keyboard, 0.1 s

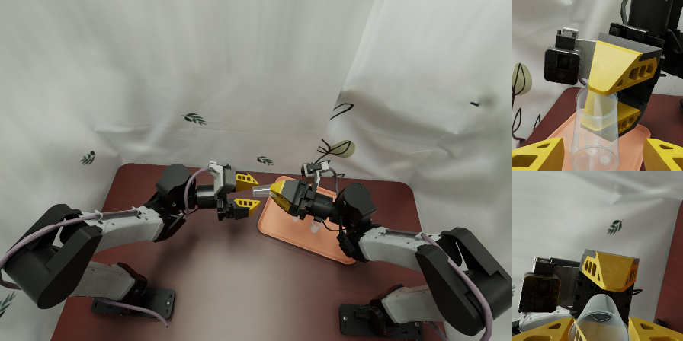R 57 643 369, -94 -6 33, 0 98 18, 30. L 7 647 362, 100 1 8, 8 -2 -100, 44. Camera 871, 1 83 55, 100 -2 0

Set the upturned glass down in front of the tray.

R> x2 L> x8
